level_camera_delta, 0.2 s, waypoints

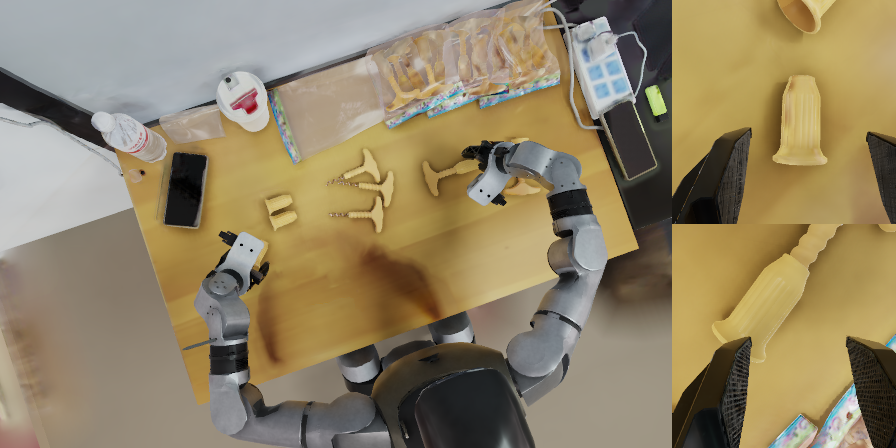R 292 922 174, -28 94 20, -83 -34 44, 43. L -155 912 -24, 21 91 37, 88 -1 -47, 54. Camera 978, 1 100 4, 100 -1 0

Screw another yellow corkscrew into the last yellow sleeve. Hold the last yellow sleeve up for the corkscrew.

R460490500490514513501 L500500500501500500501
